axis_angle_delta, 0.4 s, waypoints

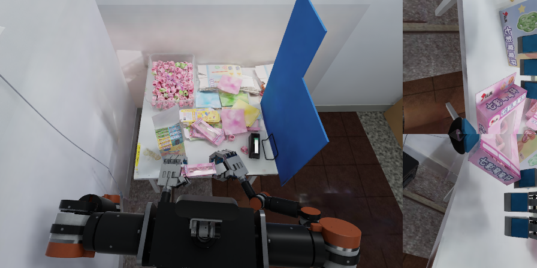R 400 -50 85, -8 55 -83, -100 0 9, 52, tips -99 -57 141, -116 -136 144, -78 -135 135, -52 -152 133. L 350 112 112, 11 -25 -96, 89 46 -2, 81, tips -101 53 142, -122 151 144, -93 166 142, -62 176 139. Camera -85 13 1311, 50 2 -86, 6 -100 2

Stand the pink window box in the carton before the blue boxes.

right position: 0.1 -0.4 0.2; rotation: 0.97 0.24 0.00 4.6; gripper: 5.0; thumb: -0.1 0.1 0.0; middle: 0.0 0.0 0.0; ring: 0.0 0.0 0.0
left position: 0.0 -0.4 1.5; rotation: -0.94 -0.09 0.33 0.1; gripper: 8.5; thumb: 0.0 0.0 0.0; index: 0.0 0.0 0.0; middle: 0.0 0.0 0.0; ring: 0.0 0.0 0.0
